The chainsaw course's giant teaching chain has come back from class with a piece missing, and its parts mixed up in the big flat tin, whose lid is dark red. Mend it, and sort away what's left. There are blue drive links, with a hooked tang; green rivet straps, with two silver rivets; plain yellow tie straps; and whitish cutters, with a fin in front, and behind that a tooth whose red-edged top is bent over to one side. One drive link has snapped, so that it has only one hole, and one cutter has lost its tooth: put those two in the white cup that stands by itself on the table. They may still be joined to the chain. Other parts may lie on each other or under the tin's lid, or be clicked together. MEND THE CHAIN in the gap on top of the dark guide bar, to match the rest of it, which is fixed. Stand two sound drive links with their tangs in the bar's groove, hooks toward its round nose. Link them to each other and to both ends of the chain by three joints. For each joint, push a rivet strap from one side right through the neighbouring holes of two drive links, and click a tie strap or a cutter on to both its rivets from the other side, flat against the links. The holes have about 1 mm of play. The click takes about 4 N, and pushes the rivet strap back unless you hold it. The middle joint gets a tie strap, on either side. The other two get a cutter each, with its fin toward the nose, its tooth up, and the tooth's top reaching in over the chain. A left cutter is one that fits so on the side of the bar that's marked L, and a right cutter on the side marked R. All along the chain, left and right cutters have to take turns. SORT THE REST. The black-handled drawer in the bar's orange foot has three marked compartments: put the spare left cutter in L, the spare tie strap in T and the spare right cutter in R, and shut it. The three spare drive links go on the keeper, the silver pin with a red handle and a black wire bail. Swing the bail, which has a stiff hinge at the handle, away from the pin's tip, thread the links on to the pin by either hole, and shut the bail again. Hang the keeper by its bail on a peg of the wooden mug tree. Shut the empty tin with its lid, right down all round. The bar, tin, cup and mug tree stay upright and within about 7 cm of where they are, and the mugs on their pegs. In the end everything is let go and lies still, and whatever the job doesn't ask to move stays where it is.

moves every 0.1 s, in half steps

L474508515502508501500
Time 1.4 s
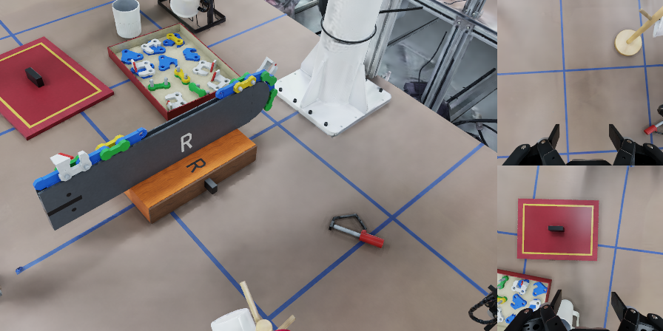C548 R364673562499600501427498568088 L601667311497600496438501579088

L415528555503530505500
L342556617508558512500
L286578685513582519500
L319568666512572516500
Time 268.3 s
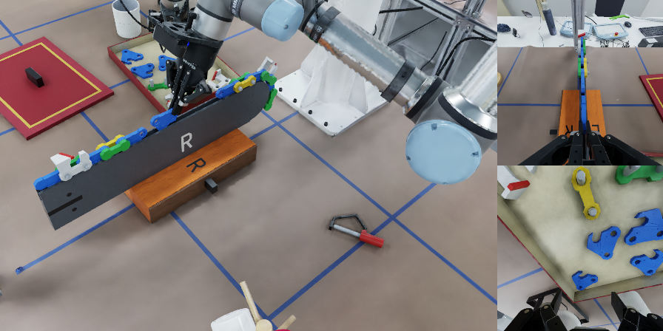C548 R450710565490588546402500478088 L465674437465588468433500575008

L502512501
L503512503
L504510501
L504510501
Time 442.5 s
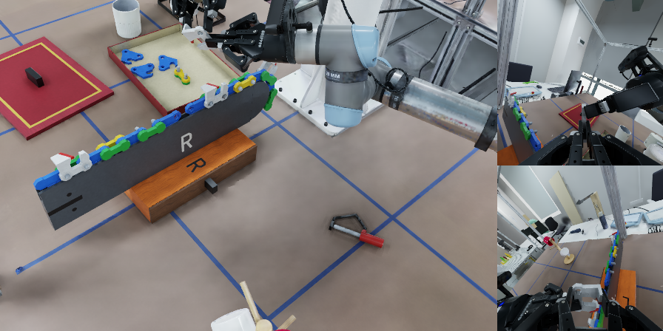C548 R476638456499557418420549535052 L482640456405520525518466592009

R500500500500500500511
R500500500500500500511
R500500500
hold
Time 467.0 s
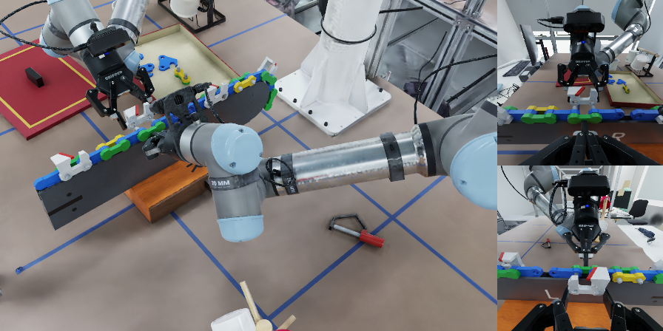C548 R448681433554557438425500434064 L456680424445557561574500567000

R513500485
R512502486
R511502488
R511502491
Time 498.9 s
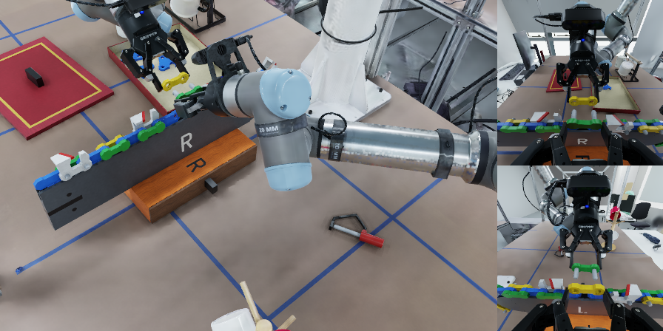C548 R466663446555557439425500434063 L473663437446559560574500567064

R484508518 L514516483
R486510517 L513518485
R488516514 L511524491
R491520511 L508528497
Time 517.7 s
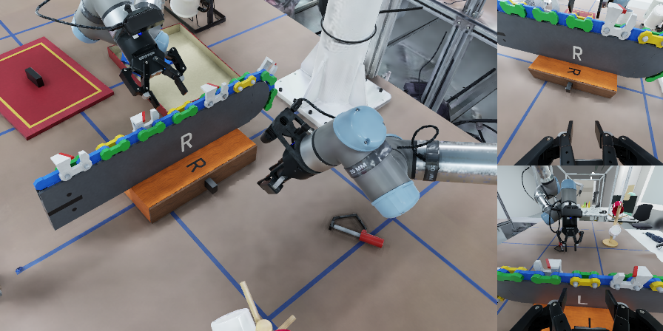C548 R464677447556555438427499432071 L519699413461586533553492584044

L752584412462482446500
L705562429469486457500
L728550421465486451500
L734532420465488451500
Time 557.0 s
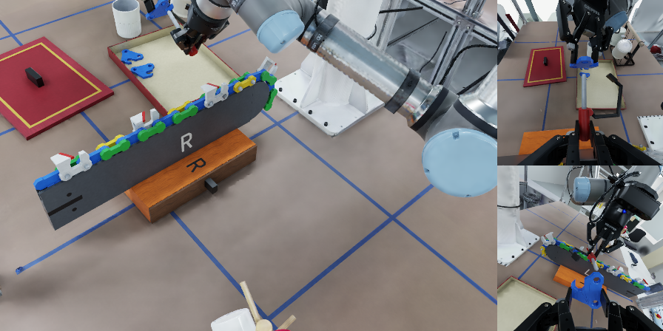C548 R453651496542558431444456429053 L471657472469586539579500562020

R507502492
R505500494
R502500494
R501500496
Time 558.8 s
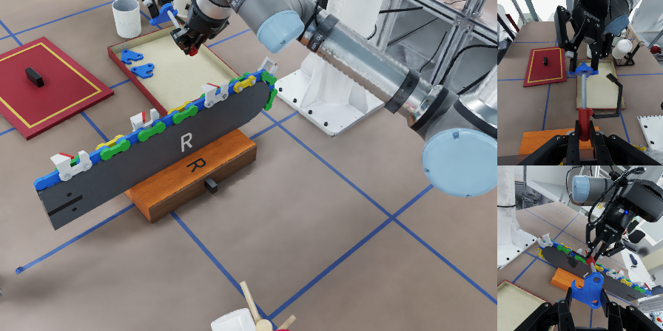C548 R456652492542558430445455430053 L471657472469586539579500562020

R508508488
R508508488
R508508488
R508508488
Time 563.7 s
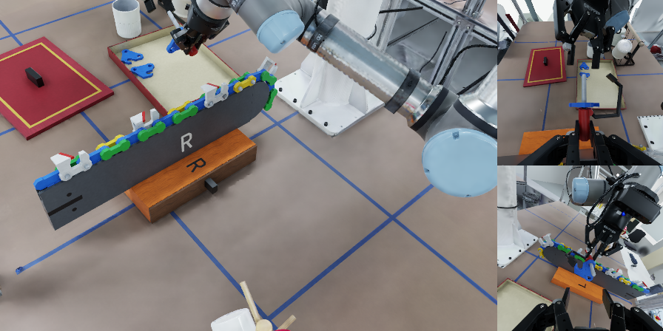C548 R454650494542559431445456429062 L471657472469586539579500562020

R496482505
R496482505
R496484505
R497486503
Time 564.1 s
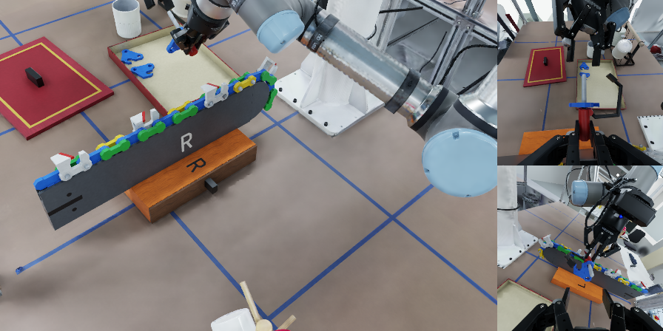C548 R454648494542559431445456429062 L471657472469586539579500562020

R497486503
R497488503
R497488503
R497488503
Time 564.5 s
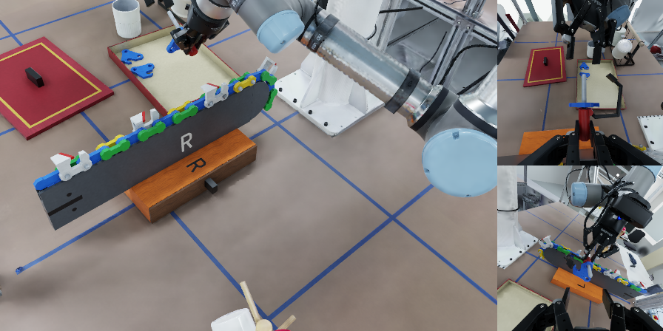C548 R454647494542559431445456429062 L471657472469586539579500562020

R497490503
R497490503
R499490502
R499490502
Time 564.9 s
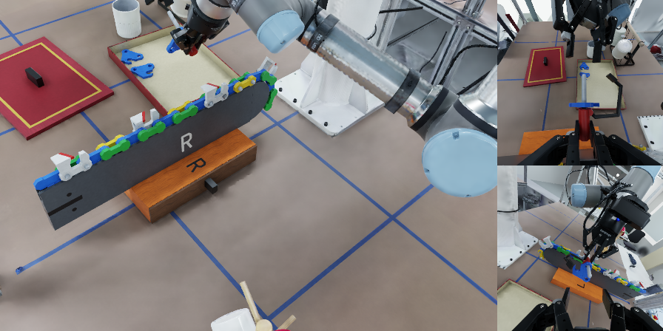C548 R453646495542559431445456429062 L471657472469586539579500562020

R499490502
R499490502500500500516
R497490503500500500516
R497490503500500500516
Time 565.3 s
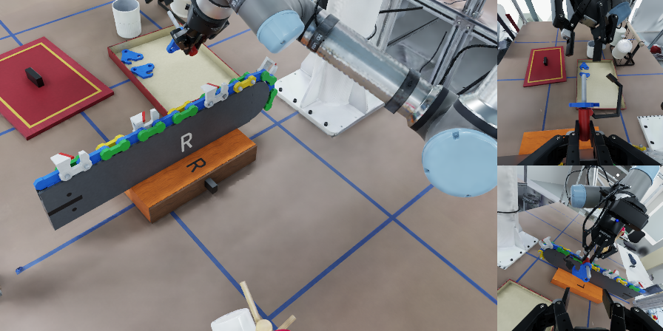C548 R453645495542559431445456429067 L471657472469586539579500562020

R499492502500500500516
R499494502500500500507
R499496502
R499496502
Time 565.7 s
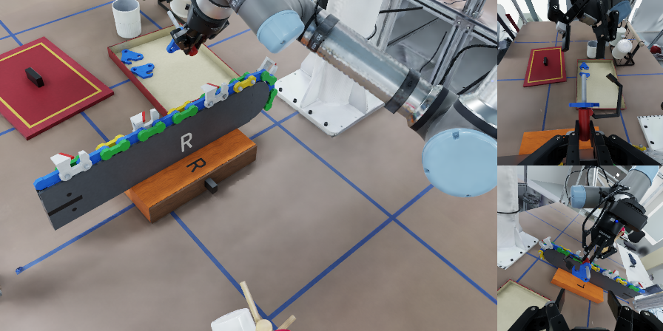C548 R453644495542559431445456429078 L471657472469586539579500562020

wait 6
R500502500501500498500
R497510497507506495500
R494524498515514489500
R487540497523524483500
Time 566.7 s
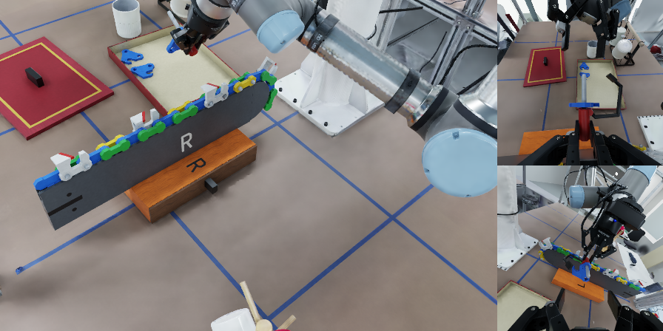C548 R453645495541560431442459430078 L471657472469586539579500562020

R481558497534536476500
R476576500542548470500
R472592505551558465500
R468606512558568461500
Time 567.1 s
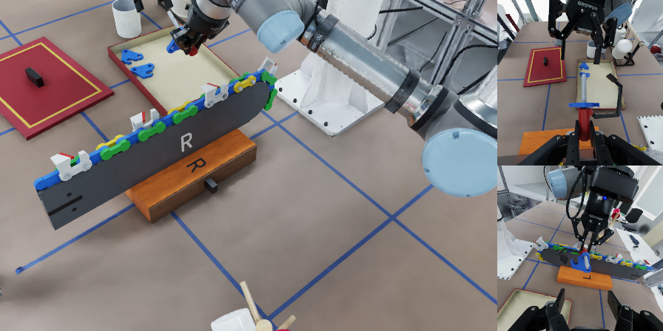C548 R451651495537565434429474435078 L471657472469586539579500562020

R464618519565576459500
R462628528569586457500
R459636538572592460500
R457642550574600461500
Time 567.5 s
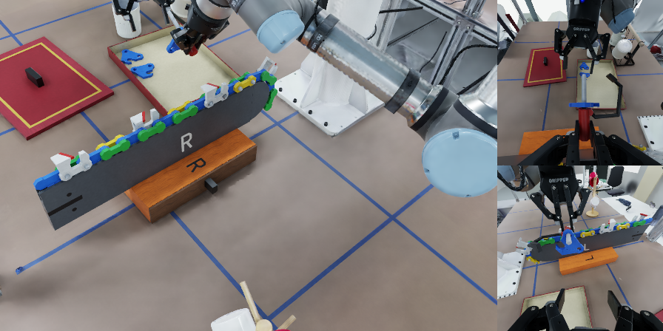C548 R446667498528577443407507463078 L471657472469586539579500562020

R456646560574604464500
R455646573573608468500
R456644581571608474500
R455638591568608480500
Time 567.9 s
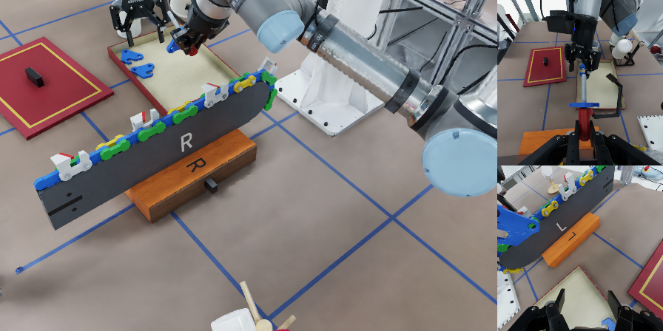C548 R441682504520588457403524505078 L471657472469586539579500562020

R457630598566608486500
R460622603562604490500
R462610605558600495500
R466598603552592501500
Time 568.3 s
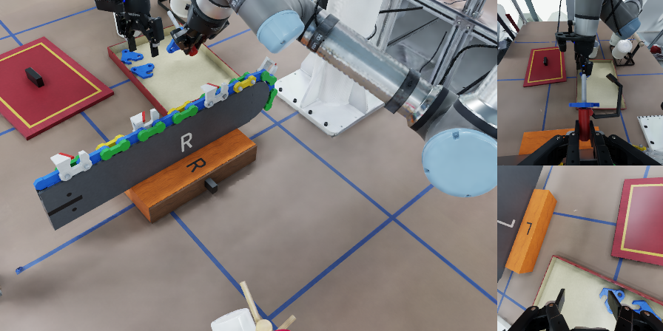C548 R436698517510597477421521557078 L471657472469586539579500562020

R470586598547584504500
R474574591540574506500
R477560581534562506500
R482546566527550505500
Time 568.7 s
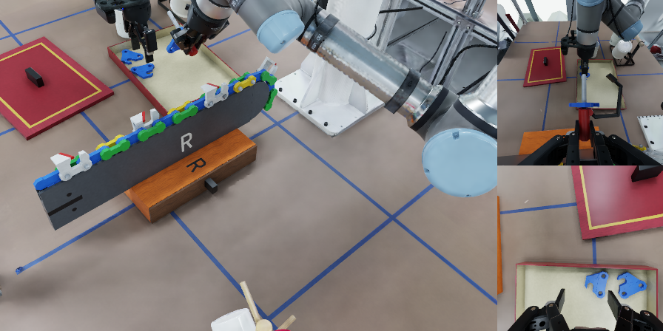C548 R432707527503600493443508582078 L471657472469586539579500562020

R485534551520536504500
R490522533513522503500
R493514520507512504500
R498510511506506502500
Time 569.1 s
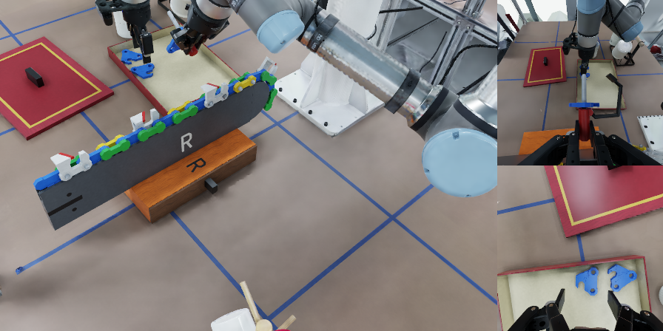C548 R431710532501600498453502588078 L471657472469586539579500562020

R499506507
R499504504
hold
hold
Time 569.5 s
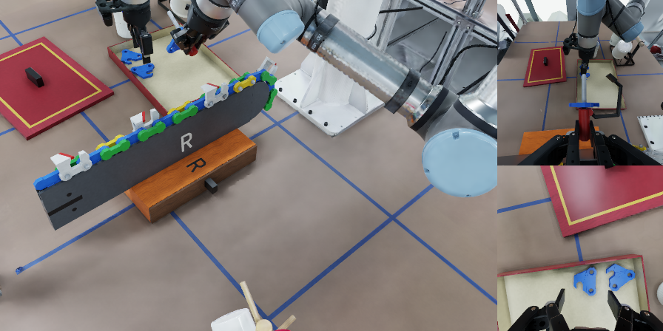C548 R431711533501600500454500589078 L471657472469586539579500562020

hold
hold
hold
hold
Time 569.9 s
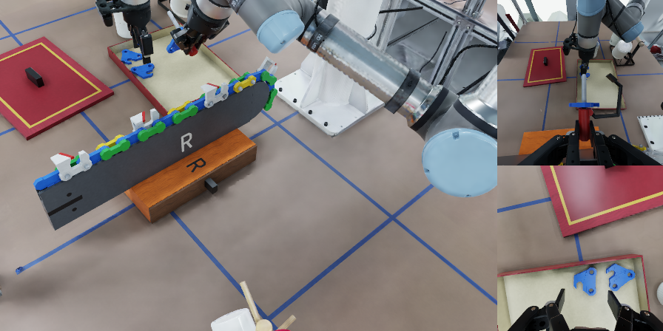C548 R431711533501600500454500589078 L471657472469586539579500562020

R502514501498500499486
R502524501497500500486
R503534500497500500486
R503542500
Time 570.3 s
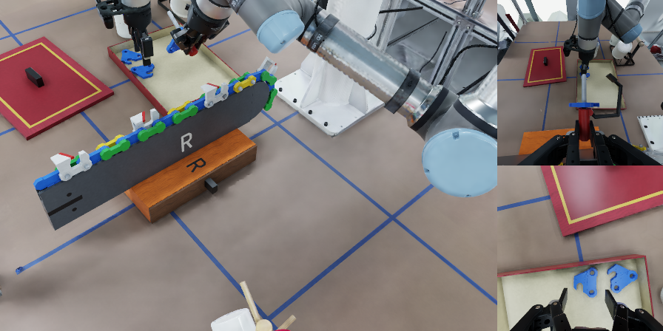C548 R431713533501600500454501589067 L471657472469586539579500562020

R502546501500500500494
R502542501
R501538498
R501534498
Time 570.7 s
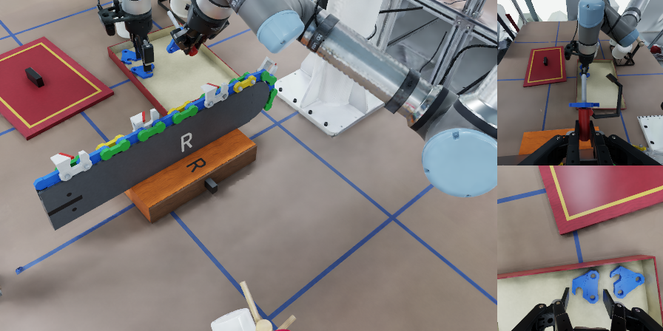C548 R431718533501600500453500588064 L471657472469586539579500562020

R501528498
R501526498
R501522498
R501520498
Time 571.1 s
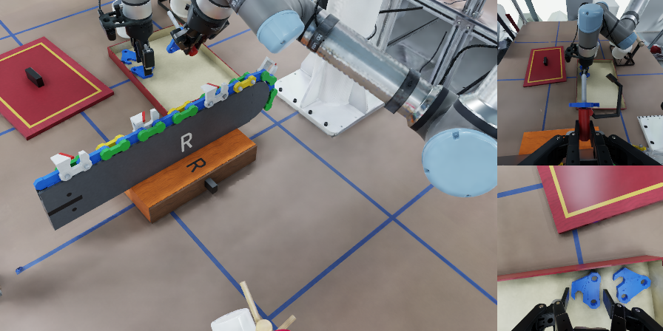C548 R431721533501600500453500588064 L471657472469586539579500562020

R500516500
R500514500
R500512500
R501510498
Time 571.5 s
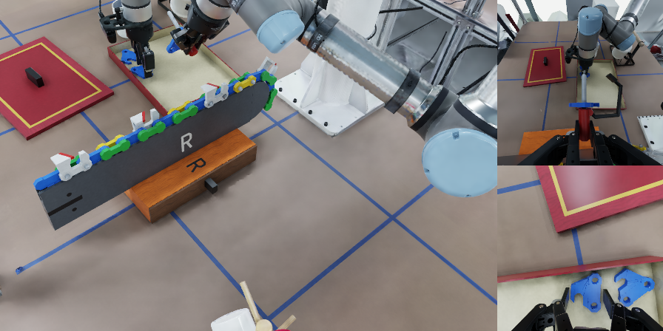C548 R431724533501600500453500588064 L471657472469586539579500562020

R501508498
R500506497
R500504497
hold
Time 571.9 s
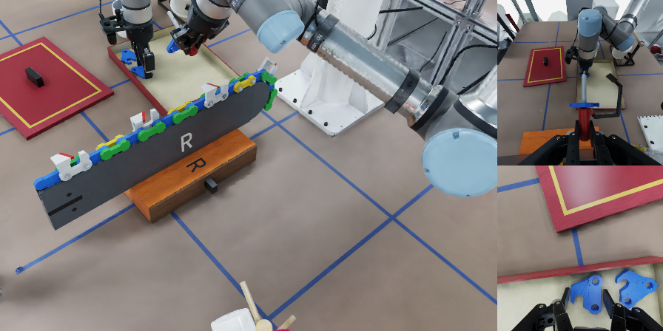C548 R431724533501600500453500588064 L471657472469586539579500562020

R500500500500500500460
R500500500500500500460
R500500500500500500460
hold
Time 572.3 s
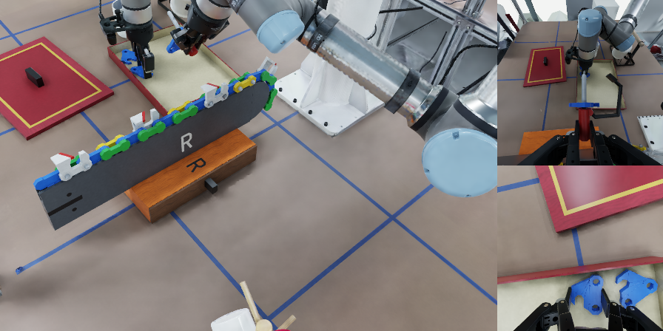C548 R431725533501600500453500588054 L471657472469586539579500562020

R500500500500500500460
R500500500500500500460
R500500500500500500460
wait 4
R500486500
R500472500
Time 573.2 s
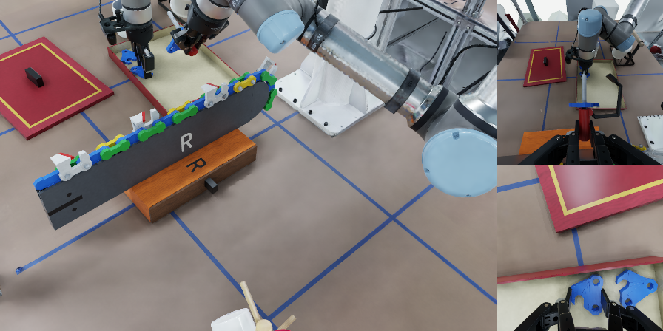C548 R431724533501600500453500588053 L471657472469586539579500562020

R500458500
R499450502
R499444502
R499444502
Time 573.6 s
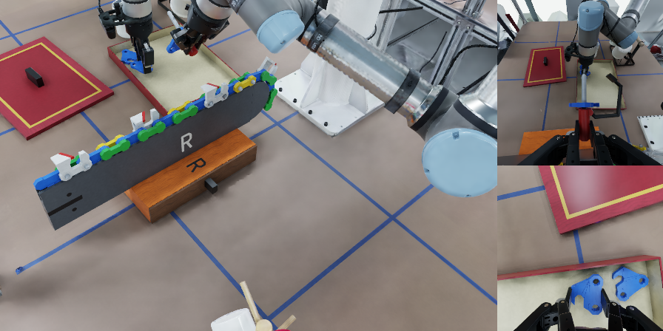C548 R431719533501600500453500588053 L471657472469586539579500562020

R499442502
R497442500
R502442494493486496490
R507442485487472494490
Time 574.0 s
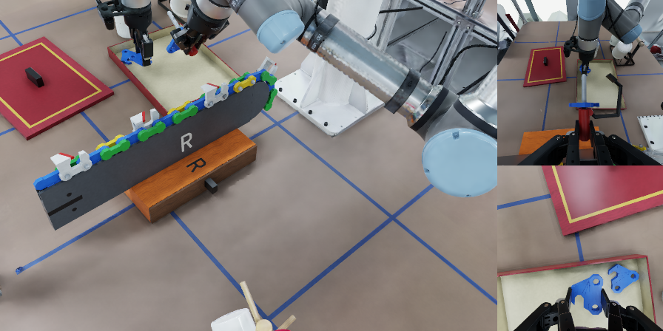C548 R431713532501600500453501588053 L471657472469586539579500562020

R513440479481460491490
R515440473477450490490
R517440472474446490490
R518440470472444489490
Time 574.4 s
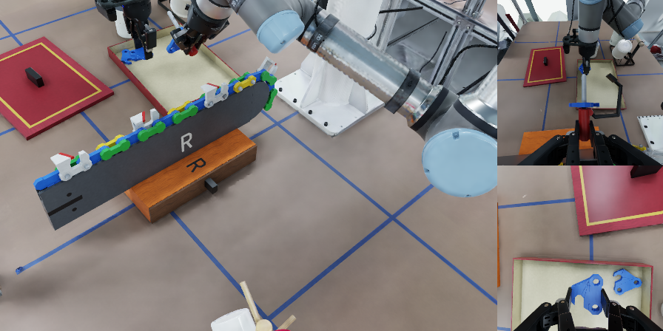C548 R433706529506599491437511577053 L471657472469586539579500562020

R513454476478456492490
R509468484486470495490
R505480491491482498490
R503488497496492499490
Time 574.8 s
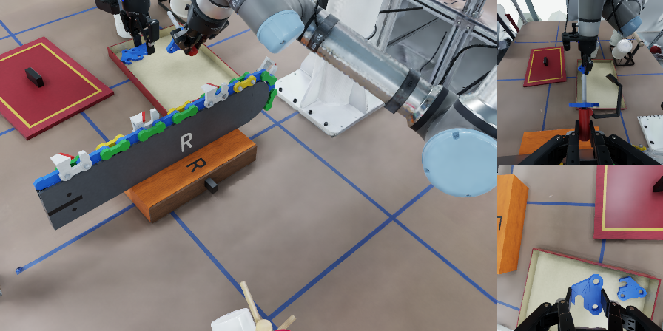C548 R434701527510598485426518565053 L471657472469586539579500562020

R501494498
R500496500
hold
hold
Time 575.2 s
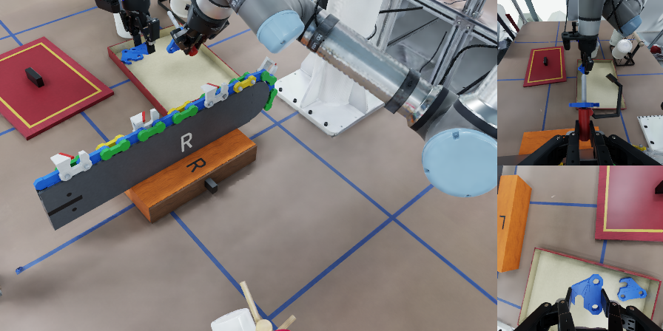C548 R435701527511598485426518564053 L471657472469586539579500562020

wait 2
R504486493493486499490
R507472485486472498490
R513460479479458497490
R515452473473450495490
R518448470469446496490
